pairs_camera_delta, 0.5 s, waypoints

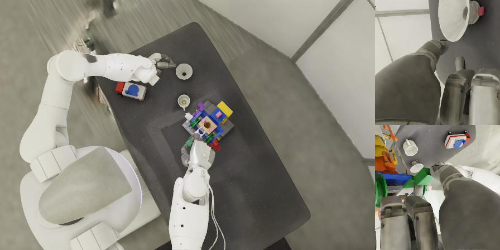R 6 70 1018, -28 -19 94, -75 66 -8, 23, tips -47 -82 194, -44 -111 194, -23 -77 97, -4 -81 91, 15 -88 82. L -71 -307 1319, 82 13 55, -42 -51 75, 25, tips -43 81 196, -42 115 196, -21 75 100, -1 76 94, 18 83 84. Camera 1322, 0 -16 -99

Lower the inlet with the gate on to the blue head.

R: position x=+6 y=-5 z=+1 rotation rx=+0.2 ry=+0.3 rz=+0.2 grip=-23 index index_x=+0 index_y=+0 index_z=+0 | L: position x=+0 y=+0 z=+0 grip=-1
